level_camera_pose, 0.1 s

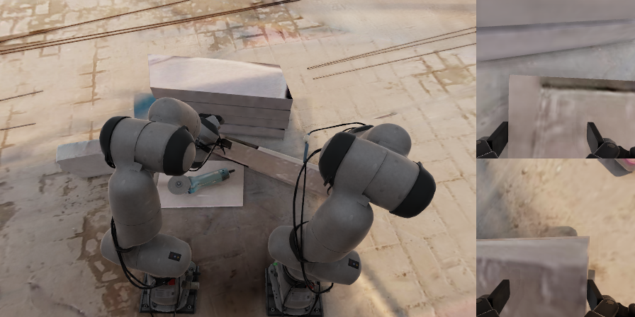R 401 1106 494, -33 93 19, 83 38 -42, 89. L -76 1113 677, 42 88 22, 87 -32 -38, 89. Camera 1172, 0 88 48, 100 0 0
R600776373467593519583538458089 L481778419542588522587468462089

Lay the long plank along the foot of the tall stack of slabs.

R586775382462591517583542463089 L482774417549585519584460463089
